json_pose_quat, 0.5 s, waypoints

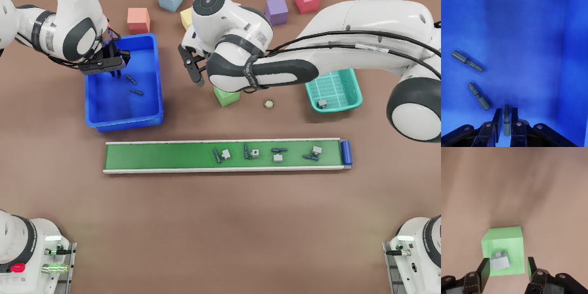R 470 5 92, 6 -9 -99, 92 40 2, 49. L 535 355 35, 0 0 -100, -18 98 0, 13. Camera -86 0 1038, 34 2 -94, 0 -100 -2
{"right": {"position": [0.470, 0.005, 0.092], "rotation": [0.049, 0.547, 0.836, -0.020], "gripper": 0.049}, "left": {"position": [0.535, 0.355, 0.035], "rotation": [0.002, 0.092, -0.996, -0.001], "gripper": 0.013}}

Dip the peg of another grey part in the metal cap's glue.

{"right": {"position": [0.463, -0.001, 0.102], "rotation": [0.028, 0.881, 0.470, -0.050]}, "left": {"position": [0.536, 0.355, 0.035], "rotation": [0.001, 0.091, -0.996, -0.001], "gripper": 0.014}}
